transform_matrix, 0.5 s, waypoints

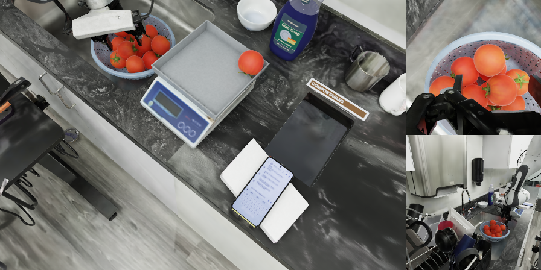R 462 -224 23, 13 -12 -98, -69 70 -18, 79. Camera 135 -717 672, 35 22 -91, 63 -78 6
matrix: -0.709 -0.694 0.128 0.462 -0.706 0.698 -0.123 -0.224 -0.004 -0.177 -0.984 0.023; gripper: 0.079

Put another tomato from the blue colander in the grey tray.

matrix: -0.705 -0.698 0.124 0.473 -0.709 0.695 -0.122 -0.235 -0.001 -0.174 -0.985 -0.071
